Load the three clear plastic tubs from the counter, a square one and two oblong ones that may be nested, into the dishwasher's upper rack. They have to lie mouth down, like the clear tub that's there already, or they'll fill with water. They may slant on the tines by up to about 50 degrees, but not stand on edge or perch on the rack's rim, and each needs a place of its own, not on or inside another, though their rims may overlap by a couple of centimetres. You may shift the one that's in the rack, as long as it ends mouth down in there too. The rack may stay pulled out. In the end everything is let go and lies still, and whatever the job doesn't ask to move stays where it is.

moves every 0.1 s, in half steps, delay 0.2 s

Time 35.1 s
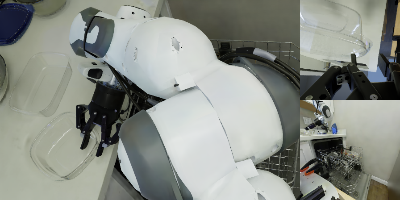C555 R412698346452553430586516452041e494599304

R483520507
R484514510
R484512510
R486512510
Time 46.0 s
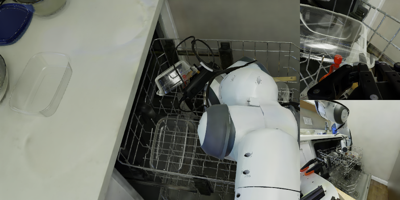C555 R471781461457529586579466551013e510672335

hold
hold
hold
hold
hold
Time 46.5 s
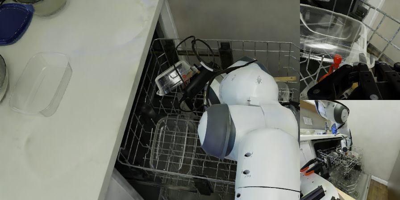C555 R471781461457529586579466551013e510672335

hold
R500500500502500501518
R500500500502500501518
R500500500502500501518
R500500500502500501509
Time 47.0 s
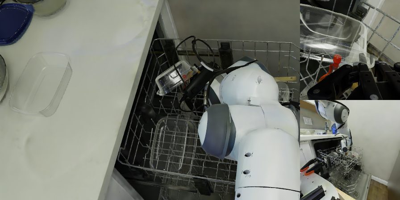C555 R471781461457529586579466551022e510672335

R502498492495500496500
R507498485489500494500
R513496473478500489500
R520494462469500484500
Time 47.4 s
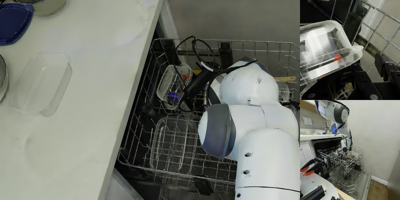C555 R471781460457530585579467551031e510670335

R523488455464500482500
R522484450462500482500
R522484444457500482500
R522486438454500481500
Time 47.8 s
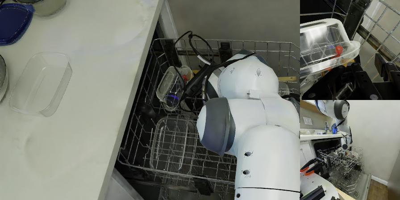C555 R475780454461548579576468557031e510662335

R507454437466494481500
R495422437479488479500
R476382431495474475500
R467354420503464470500
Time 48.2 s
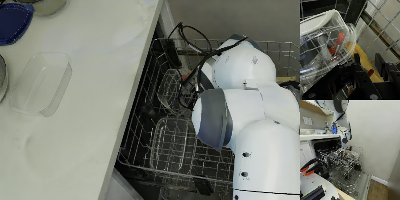C555 R478776448465561571572470562031e509651334

R457342411514452462500
R449338404520444458500
R441344401525436453500
R432350403532432453500
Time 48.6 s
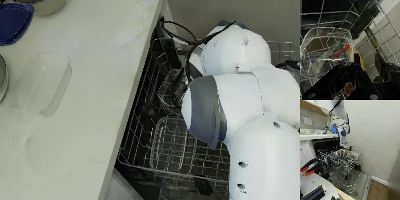C555 R472753438461564566548453574031e507629327

R427362405536428453500
R426370409540426452500
R424380415545424451506
R421384420547422452506
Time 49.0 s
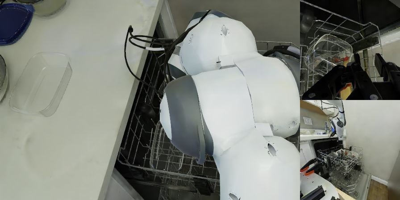C555 R461733426454563562507433574031e502610316

R419392424549422453506
R416396429551420453500
R414404433553420454500
R412408434554420454500
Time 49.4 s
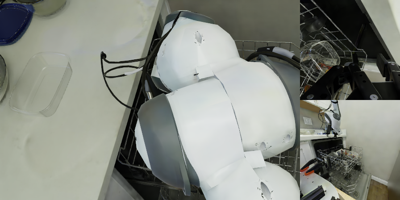C555 R450719415445561557463421550038e498599304

R409414437556418455500
R406418439558418458500
R403422442558418458500
R402426446559416460500
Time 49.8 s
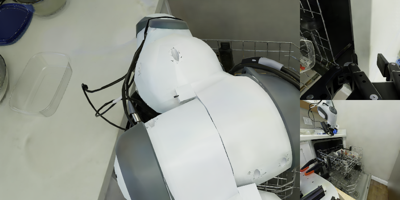C555 R437707406438560550433426507038e495593294

R397430446559416460500
R393432447560416463500
R389438448562416465500
R386440449561416467500
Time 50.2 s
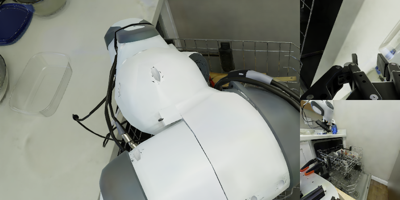C555 R425700399432561541427443464038e493590288

R379446451562416469500
R374448455562416471500
R363452461564420472500
R353454466565424474500
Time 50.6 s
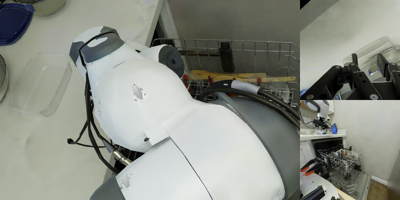C555 R409694389428563529444471422038e490588284

R349462475559434479500
R349472486556444482500
R368486500544458487500
R385496512535470490500
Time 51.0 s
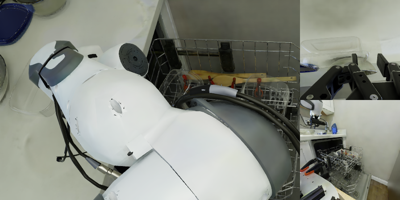C555 R390688379427565520475501403038e487588283

R421498525525484495500
R447496534515492499500
R464494535510496501500
R473490533508498501500
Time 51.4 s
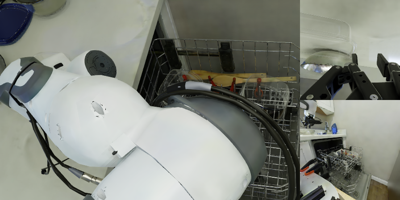C555 R379689377427566518487513402038e484590285

R473488531508500502500
R476488530508500502500
R477490526506500502500
R480494517
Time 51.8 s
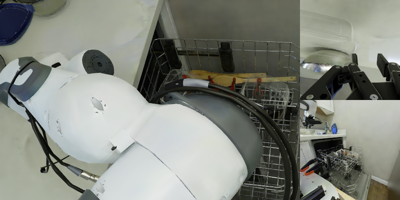C555 R377688379427565520488516402038e483591287

R487498508
R493498502
R499498497
R503498497
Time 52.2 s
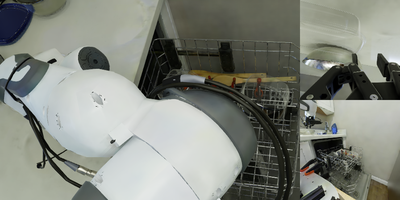C555 R375688381427565520488517402038e482592289

R504498495
R504498495
R504498495
R503498497
R503498497
R503498497
R503498497
R503498497
R503498497
R503498497
R503498497
R503500497
R504500495
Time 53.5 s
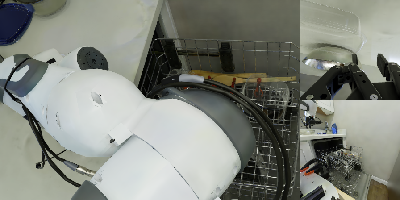C555 R375688381427565520488517402038e482592289

R503502497
hold
hold
hold
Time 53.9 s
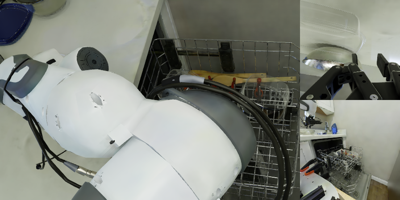C555 R375688381427565520488517402038e482592289

hold
R479508506501500509500
R459518510503502516500
R440536518505502525500
R425552531507500530500
R432560541507500523500
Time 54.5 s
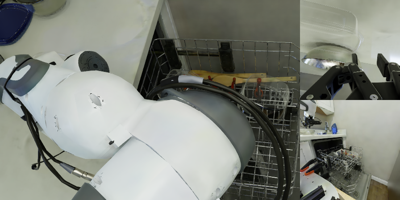C555 R372689379424561521486516402038e481594291

R442562551505500516500
R455550549505502510500
R461538542504502508500
R470522535505502506500
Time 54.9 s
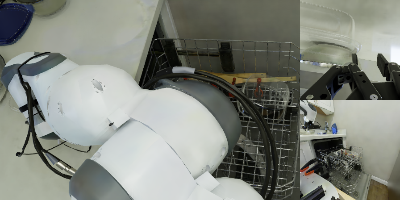C555 R366697381419555521486516402038e479599298

R476512528505502506500
R480506523505502504500
R483504520505502504500
R484504518
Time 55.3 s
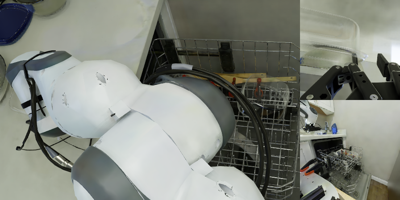C555 R364699383419554521485516402038e478602302

R486506519
R488506517503502503463
R490506512501500503463
R494504506500500500465
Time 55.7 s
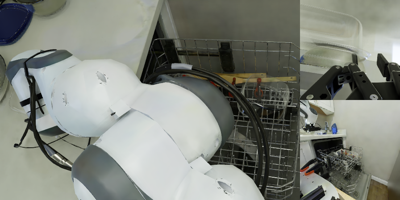C555 R363699384418553522484517403035e477603303

R497500503500500500474
R498498499500500500483
R501498496501500498491
R504486495501500498491
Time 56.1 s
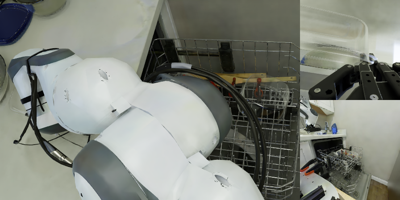C555 R362700386418552523484517403010e477604304

R508476496500500500491
R513456494
R519438493
R524428491
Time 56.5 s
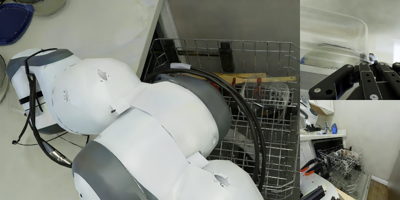C555 R361699386418552523484518403010e477603303

R530426486
R531448481
R530470478
R526490477494496498491
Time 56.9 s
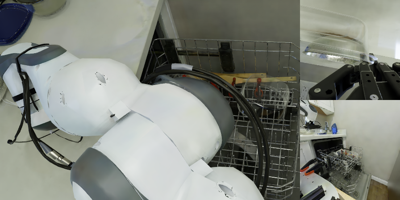C555 R362689387418551525483520403010e478601300

R524498478494496498491
R521500479494496498491
R521498481494496498491
R516494482
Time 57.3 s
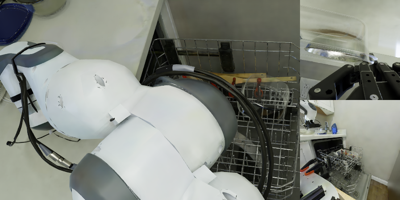C555 R363689386418552525483520403010e479599298

R511492487
R505492491
R501496496
hold
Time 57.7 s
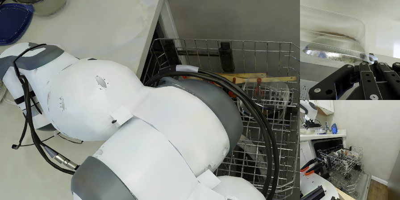C555 R365688384418553523484518403010e480598297

hold
R497502503
R496502505
R496502505
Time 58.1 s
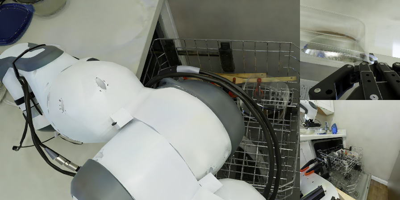C555 R365688384418553522485517403010e480597296

R496502505
R496502505
R496502505
R496502505
R497502503
R497502503
R497502503
R497502503
R497500503
R497500503
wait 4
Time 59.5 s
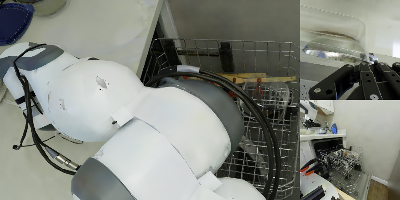C555 R365688384418553522484517403010e480597296

hold
R534486498
R568472497501502498491
R621456495499506496491
R667444488499508491491
R696446483494514486491
R709454476489520482491
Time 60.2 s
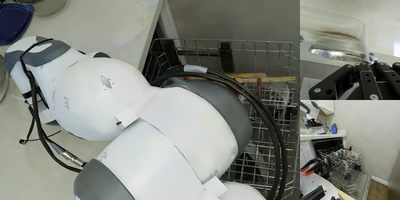C555 R375684388418553524483518403010e484594292

R706474471474536481491
R700490471461548483491
R687510474451560491491
R676522481444568497491
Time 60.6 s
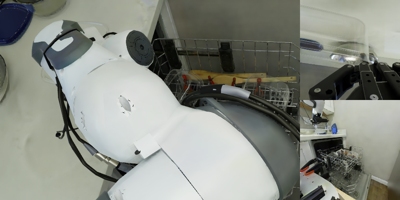C555 R403679391427561531470511405010e490587279

R664534487441574506491
R653542494439576514491
R641552499440578525491
R632556502440576531491
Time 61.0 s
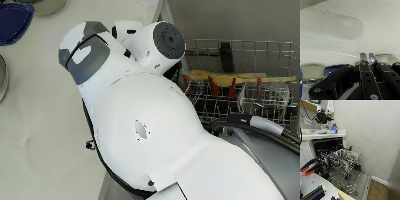C555 R427683392438569536439485422010e494584272

R621562503439574541491
R611566508439572548491
R603574514436568555491
R595580518435564559491
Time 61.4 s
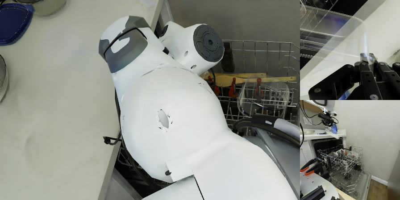C555 R448693395438569537422450463010e497585275

R588584522432558562491
R581586528431554566491
R575588534428548567491
R571592540428542569491
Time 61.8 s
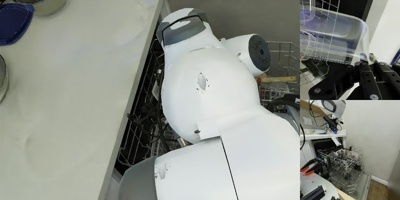C555 R461704396430562534434425501010e502588284

R567598540423536570491
R564604542419530569491
R563614539417522564491
R561620538415518561491
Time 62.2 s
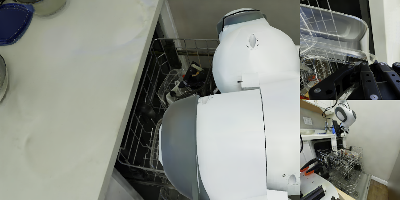C555 R473720399415546527470417546010e513600303

R556626537418514554491
R551628537420512546491
R542626532432510535491
R535620530443508526491
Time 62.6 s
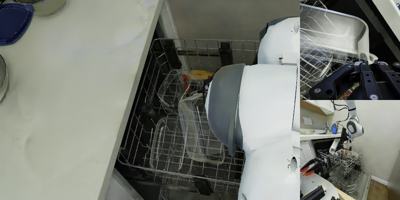C555 R481736401408534519491434575010e522617318

R520606523463504518491
R510594520479502512491
R503580516489502509491
R502570513491502508491
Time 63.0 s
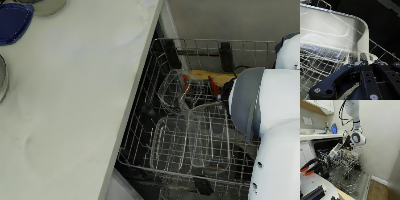C555 R486755403406530515499451587010e528635327

R503558511494502506491
R505552512496502507491
R505544512496502505491
R505538510496502505491
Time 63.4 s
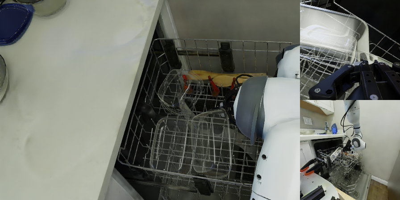C555 R486766403405529515499452588010e529646330

R505532510498502506491
R506528508
R506516508
R504504508
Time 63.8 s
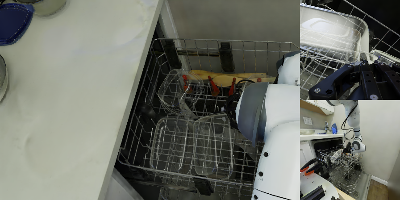C555 R486773404405529515499453588010e529652331

R504494508
R504490508
R503488505
R503488505498502506491
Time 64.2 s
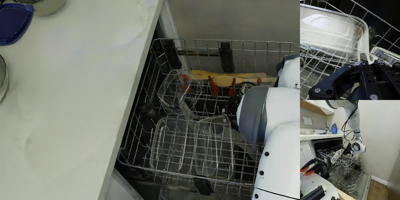C555 R486775404405529515499453588010e530654331

R501490503
R501492503
R499496502
hold
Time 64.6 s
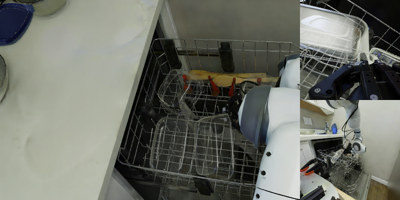C555 R487773404405527515501453588010e531655331

hold
hold
hold
hold
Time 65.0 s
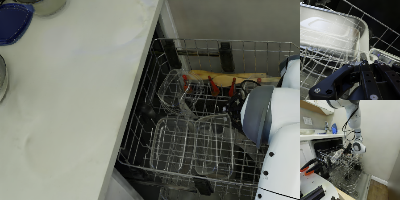C555 R487773405405526515501453588010e531655330

hold
R500502500501500498522
R500500500501500498522
R500502500501500498521
R500502500501500498512
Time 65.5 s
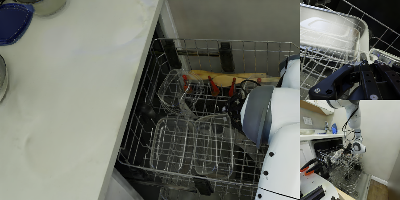C555 R487773405405526515501453588023e531655330

R507498498498500493500
R513496498498500487500
R527490496497500478500
R536484493495500469500
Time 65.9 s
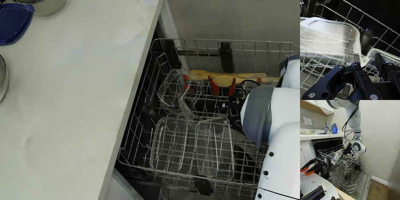C555 R487773405405528515501453588031e531653330

R542476488493500462500
R543472482492500460500
R545468479491500457500
R546468475491500455500
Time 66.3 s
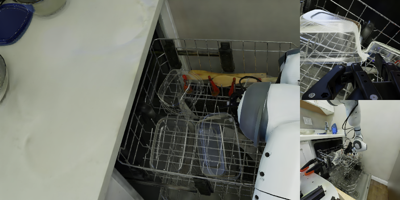C555 R494772406410541514494456589031e528646330

R555456471491502455500
R565442468493502456500
R574404465493502468520
R579372464496502480520
